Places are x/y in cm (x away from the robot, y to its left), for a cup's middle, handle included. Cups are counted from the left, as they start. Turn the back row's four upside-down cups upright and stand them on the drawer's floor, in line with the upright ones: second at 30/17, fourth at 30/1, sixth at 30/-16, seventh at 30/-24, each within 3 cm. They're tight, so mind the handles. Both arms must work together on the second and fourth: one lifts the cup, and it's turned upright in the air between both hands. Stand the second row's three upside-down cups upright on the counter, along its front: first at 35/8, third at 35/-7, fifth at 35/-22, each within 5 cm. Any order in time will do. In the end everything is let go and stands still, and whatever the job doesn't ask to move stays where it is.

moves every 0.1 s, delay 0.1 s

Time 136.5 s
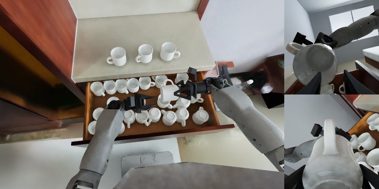C566 R536653323401504488495574567073e627631230 L518657312594466502510523403033e451647208 E494566

hold
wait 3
L509499498499500500500
L517496496498500501500
L524495496
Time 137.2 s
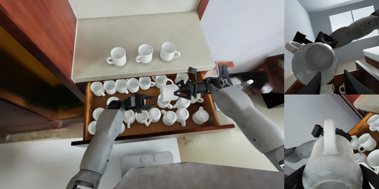C566 R536653323401503488494574567073e627631230 L519657312594467503511523403033e451647207 E494566

L526493496
L523494498e506501499
L519494499e504501500
L511497499
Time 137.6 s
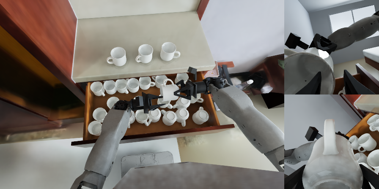C566 R536653323401503488494574567073e627631230 L529654311594467502510522403033e454648207 E494566

Re505497502 L505497502
Re505497502 L503498502499500501467
R502501501 L502500501499500501467
R503501501 L501501500500500501480
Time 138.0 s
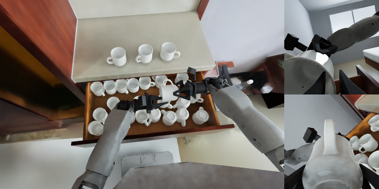C566 R535652323401503487493574567073e628631230 L531653312594467503511521403015e454648207 E494566

R502501501 L501502499500500500490
L501501499500500500490
L500501499500500500490
R501501501500500499517 L500502499
R501501501500500499517 L500502499
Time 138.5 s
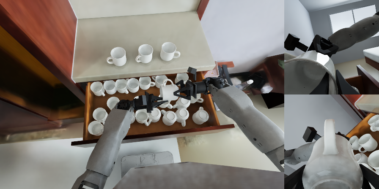C566 R535652323401503487494574567073e628630231 L531653312594467503511521403010e454648207 E494566

R500501501500500500516 L500501499
R499503499 L500498501
R498504498 L500496502
R499503498 L500496502
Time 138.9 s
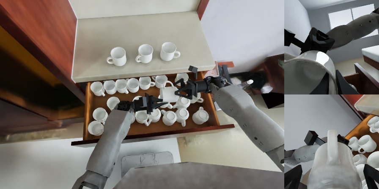C566 R536651324401503488494573568088e629630231 L531655310595469503510521403010e454648206 E494566

R499503498 L500498501
R510503500 L492500501
R520503502 L485501501500500501490
R535503504501501499500 L484505504500496508490
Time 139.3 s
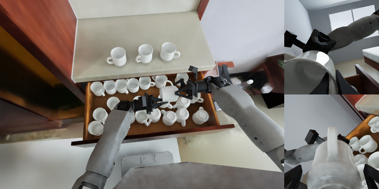C566 R537651323401502487492573568088e629629231 L530654311595468503510521403010e454648206 E494566

R545503506 L486511505500493515490
R555499506508507497500 L503516507499489523490
R560498506514512496500 L519521507498487528490
R550498499517514495500 L530520509499486529490
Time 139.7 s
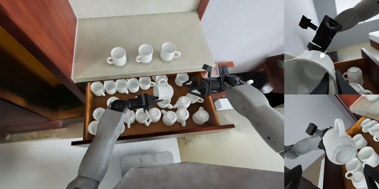C566 R555650327400505494499567574088e636625228 L526660315598493516517523404010e449647202 E494566

R528502495511510496500 L523507503500493515490
R519501492512510497500 L523507506500492516490
R513502494510508498500 L511507508500494512490
R518497496514511497500 L518511511500491518490
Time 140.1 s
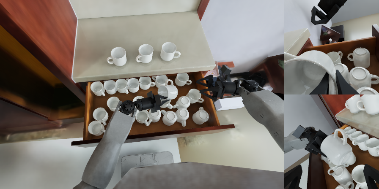C566 R568648328401509512515551585088e643620218 L536665318593521529523527407010e452647199 E494566

R512499497510509498500e497503476 L515505506500495511490
R515496495515513498500e493504467 L521507512501491518490
R517495495520517497500 L526512516500488523490
R521493492524520496500 L529520521500484531490
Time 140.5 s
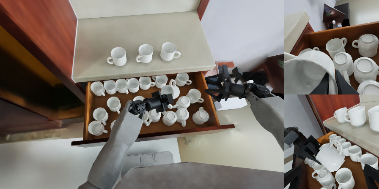C566 R575645329405508530531531590088e642620207 L541672322581544539527532409010e456648200 E494566

R519495491520517496500 L536516518499486528490
R508500492510509498500e487505475 L522507514500491516490e516501523
R506500494509507498500 L519507517500491517490
R505497499507506499500e491505489 L505507514501493513490e504499523
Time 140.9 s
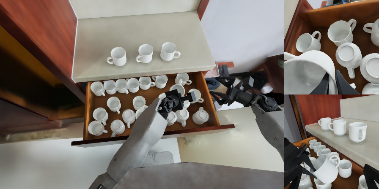C566 R582643327413504549549510587088e638621194 L553677326558566548530538412010e466648206 E494566

R506496499506505500500 L506515518500491517490
R501501498e496502494 L510505510500496509490e509499519
R503499499504504499500 L515510514499494514490
R502499499503503499500e496502494 L511504510500496508491e513497519
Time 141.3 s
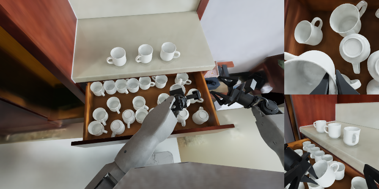C566 R583642327416500555555501584088e635622191 L556683330536578552530543415010e469647216 E494566

R501501498 L507506514500495509491
R500502499e500501499 L506501508501498504491e506498512
L502508511500496507491
L502504507501498505491
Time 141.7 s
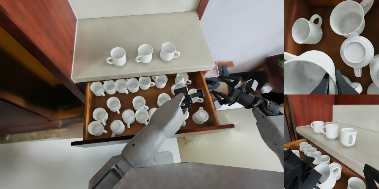C566 R584641327418500557557499582088e634623189 L559686333526582551530544415010e473646222 E494566

L502499506501499503491
L501496503e506500498
L499498503e505500497
L500498503
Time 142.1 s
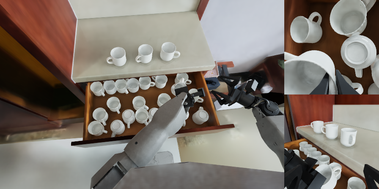C566 R584641327418500557557499582088e634623189 L559687334523583551530544415010e475646224 E494566

hold
hold
hold
hold
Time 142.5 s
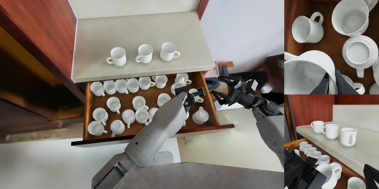C566 R584641327418500557557499582088e634623189 L559687334523582552530545416010e476646224 E494566

hold
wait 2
Re500500500 Le495500503
L500509506497498498491
L498517513493496497491
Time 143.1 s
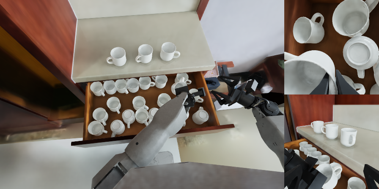C566 R584641327418500557557499582088e634623189 L560687334523582552530545416010e476645224 E494566

L496530523489494496491
Re500500500 L499521516493496497491e512496515
L503521518492496496491
L503524521492498497491
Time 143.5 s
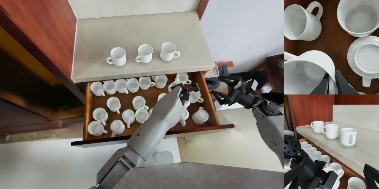C566 R584641327418500557557499582088e634623189 L558696341524586544538534414010e481644229 E494566

Re500501500 L502519516494499498491e509493521
L499514519497500500491
L499513520498501500491
L499515520497502501491
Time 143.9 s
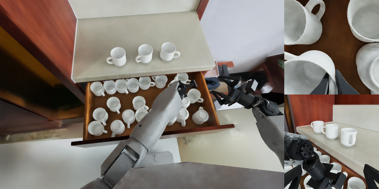C566 R584641327418500557557499582088e634623189 L558704347525589538539527412010e484641237 E494566

L498510519499502502491
L499508519500502501491
L499506518501502501491
L498507516501502502491e498493520
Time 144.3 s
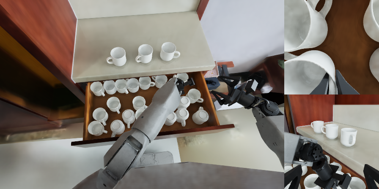C566 R584641327418500557557499582088e634623189 L557709354524590536536527410010e486638244 E494566

L498506513501502502491e496493518
L496504513501502502491
L495502509501500501514
L498501504500500500505
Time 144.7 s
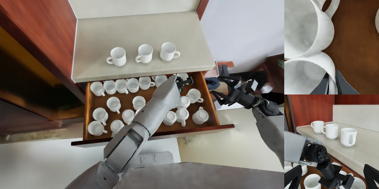C566 R584641327418500557557499582088e634623189 L556711358523590537533529410010e486636249 E494566

hold
L500502498
L499503496
L499504496
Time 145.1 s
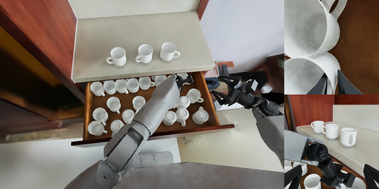C566 R584641327418500557557499582088e634623189 L556710360523589539533530410015e486635250 E494566

L498503498
L496499502502501502507
L495496505505502503507
L496493507507502503506
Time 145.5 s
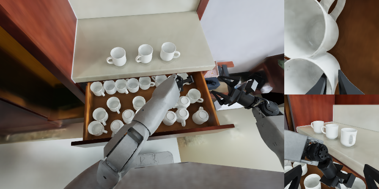C566 R584641327418500557557499582088e634623189 L557709360523589539532531410018e486635250 E494566

L495493509507502502500
L496497505504501501500e490501504
L496500503e492500504
L496493499
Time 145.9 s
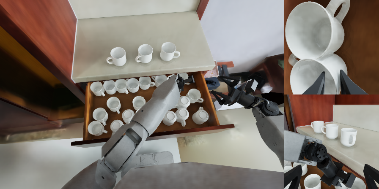C566 R584641327418500557557499582088e634623189 L557707361522587544528538412022e484636250 E494566

L496484497500499501500
L501475490
L503472486
L503469478
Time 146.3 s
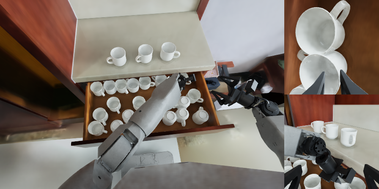C566 R584641327418500557557499582088e634623189 L557700359522587544529537412022e480637249 E494566

L501467473
L486464465500499498500
L472463459500499497500
L451469459500498496500e454517455
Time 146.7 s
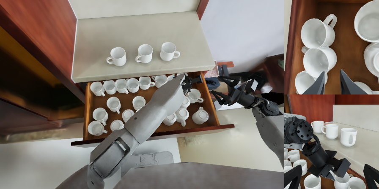C566 R584641327418500557557499582088e634623189 L557684347524587544530536412022e471640243 E494566

L437477463500497496500e456516448
L433482462499496495500e456513442
L434484456499498495500
L434488460500499495500
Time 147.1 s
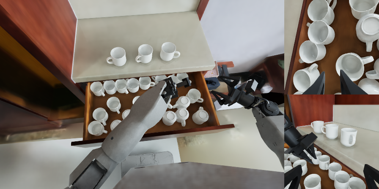C566 R584641327418500557557499582088e634623189 L539674336528585545535534413022e457645228 E494566

L433489464499499495500e465501441
L432489467499498496500e474499439
L435487464499498495500e477496436
L435486457499499493500e472491435
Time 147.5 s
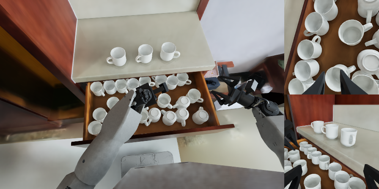C566 R584641327418500557557499582088e634623189 L510667324532583546540532414022e441645207 E494566

L428488458499498494500e469486435
L422488460499498494500e468482436
L424487458498498494500e470479438
L426487458499498494500e472476440
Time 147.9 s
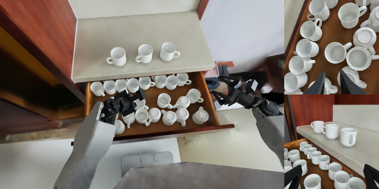C566 R584641327418500557557499582088e634623189 L487661313538580546545528415022e433642187 E494566

L426487458499498494500e473474442
L434489462499499494500e477475450
L442491467498499495500e482477458
L461495476498500497500
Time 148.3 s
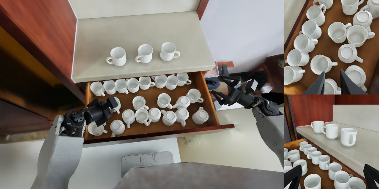C566 R584641327418500557557499582088e634623189 L462656301543577547550524416022e425635171 E494566

L480499484
L496500493
L498499498
hold
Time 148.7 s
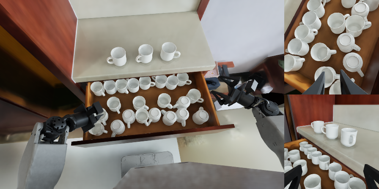C566 R584641327418500557557499582088e634623189 L454655296544577546550522416022e422631164 E494566

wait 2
R495504503500498495492
R491507505500496490492
R485512509501494481477
R484511514503492475483
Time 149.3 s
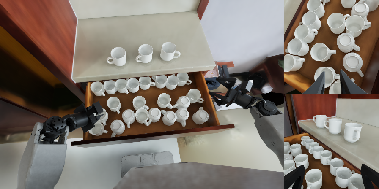C566 R581646327416508554553495584076e636622192 L454655296545577546550522416022e422630164 E494566

R482512516504490471468
R482513518505490469479
R482515518505489467467
R483514519504489467480
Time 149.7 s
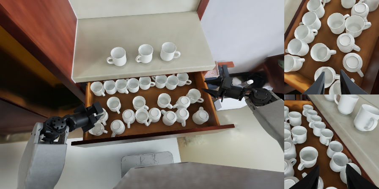C566 R575652331418536545538475589038e644618202 L454655296545577546550522416022e422630164 E494566

R487510520504491471475
R492503517504494481488
R493503515503494482495
R496506511502495485505
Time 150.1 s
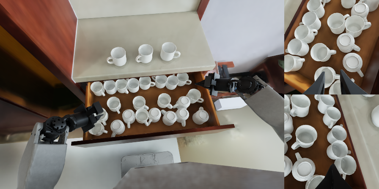C566 R568660336434566537512461591000e649614218 L454655296545577546550522416022e422630164 E494566

R493509512502495483505
R496505515503496485505
R494507516503495483505
R495506515503496485505
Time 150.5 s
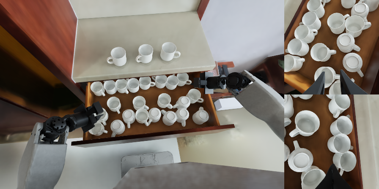C566 R565665339448579533496459591000e649614228 L454655296545577546550522416022e422630164 E494566

R494510517502496483505
R494509516502496485505
R490512518503495483505
R491510516503495486505
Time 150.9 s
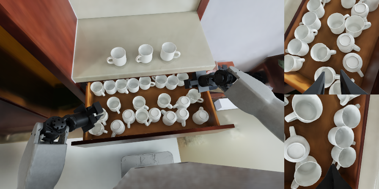C566 R563671343466588532479460589000e645615238 L454655296545577546550522416022e422630164 E494566

R489523519503495485505
R490537523503495482505
R490541519501497488505
R486531514501498498505
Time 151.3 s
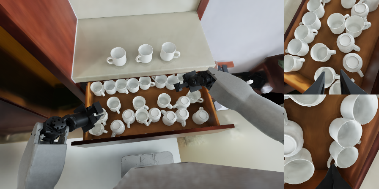C566 R560684348485593532463464586000e638619247 L454655296545577546550522416022e422630164 E494566

R495520510501499501505
R501518505500500499505
R501512505501500499505
R499509505501500500505
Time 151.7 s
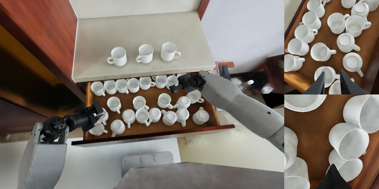C566 R558692350486594532462465586000e632622249 L454655296545577546550522416022e422630164 E494566

R497505502500500501505
R498502501500500501505
R499500501500500500505
R500500501500500500505
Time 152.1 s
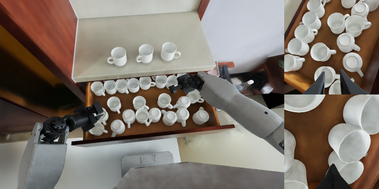C566 R558694351485593533462464585000e631624249 L454655296545577546550522416022e422630164 E494566

R500500501500500500505
R499510503
R498521504
R496532504
R494537503
R495536504
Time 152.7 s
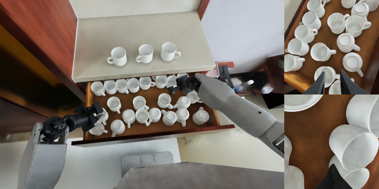C566 R558703353486593533463464585000e627626249 L454655296545577546550522416022e422630164 E494566

R496532505
R497525506
R497520506
R496511506
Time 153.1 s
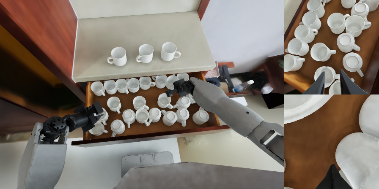C566 R557714354486593533463464586000e621629250 L454655296545577546550522416022e422630164 E494566

R496503508
R496499510
R496498511
R496499510
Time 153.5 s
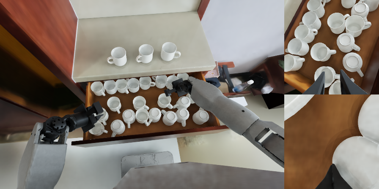C566 R555716357486593533463464586000e618630252 L454655296545577546550522416022e422630164 E494566

R496500508
R502499497500500500500
R508498487499501500500
R509485483
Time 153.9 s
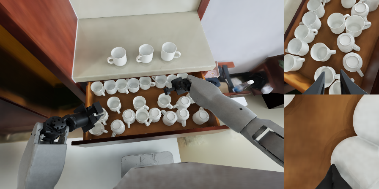C566 R554716358485593533463464586000e618630253 L454655296545577546550522416022e422630164 E494566

R513475484
R511456488
R509444491
R507441481500504506520
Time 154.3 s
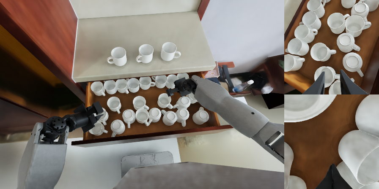C566 R557704352486594531463466586000e626627248 L454655296545577546550522416022e422630164 E494566

R508446470499508510520
R509462457496510512539
R505484460495507509528
R504488463495507510517
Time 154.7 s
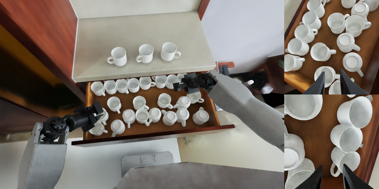C566 R559682344477591533478462590036e637621240 L454655296545577546549522416022e422630164 E494566

R501487471497507509500
R502481470497508510515
R504484473497507508514
R504485469496508509509
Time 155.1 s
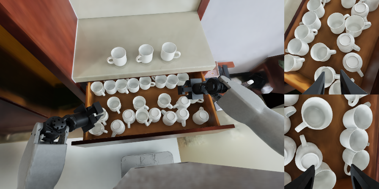C566 R559675334467589532493464593055e642619230 L454655296545577546550522416022e422630164 E494566

R502485469496507509500
R501485467496508510500
R503486470497508509500
R502485469496508510500
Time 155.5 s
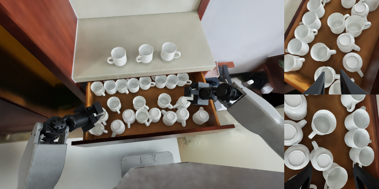C566 R560667324459585533508467594059e646617218 L454655296545577546550522416022e422630164 E494566

R500487468495507510500
R500486469496507510500
R499491477497505507500
R499491475497506508500
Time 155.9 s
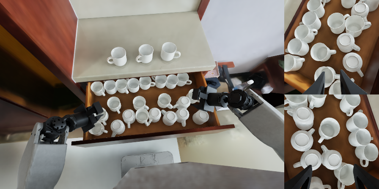C566 R562660316453581535520472594059e648615207 L454655296545577546550522416022e422630164 E494566

R499492482497505506500
R501492483498505505500
R498493482497503506500
R499495489499502504500
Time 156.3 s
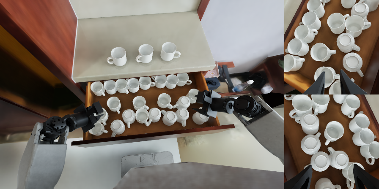C566 R562656309448578536530477593059e647614197 L454655296545577546550522416022e422630164 E494566

R499501494
R498501497
hold
hold
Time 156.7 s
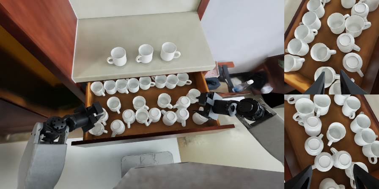C566 R562655307447577536531478592059e646614194 L454655296545577546550522416022e422630164 E494566

hold
hold
hold
hold
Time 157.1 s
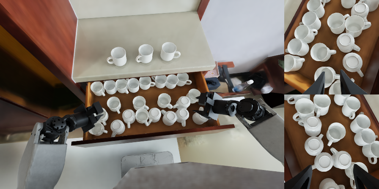C566 R562655307447577536531478592059e646614194 L454655296545577546550522416022e422630164 E494566

hold
hold
hold
hold
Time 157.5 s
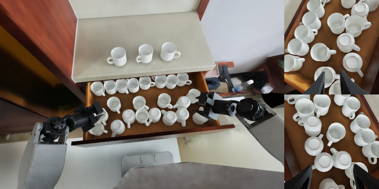C566 R562655307447577536531478592059e646614194 L454655296545577546550522416022e422630164 E494566

hold
hold
